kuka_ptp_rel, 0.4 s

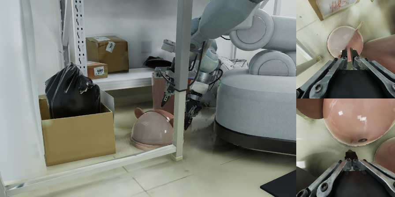R joints -34 79 -78 88 83 -24 57, 159 122 41, 21 22 -95, 71 -70 0, 0. L joints 96 -35 -5 -123 -82 14 -41, 239 210 164, 42 -16 -89, 19 -95 25, 10. Camera -10 1095 415, 32 -92 -24, -94 -33 0

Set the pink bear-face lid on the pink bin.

R: PTP_REL {A1 0.52, A2 0.12, A3 -0.47, A4 0.04, A5 0.39, A6 0.27, A7 -0.02}
L: PTP_REL {A1 13.61, A2 7.38, A3 1.23, A4 4.64, A5 20.04, A6 -18.78, A7 14.34}
L: GRIP(21.8)
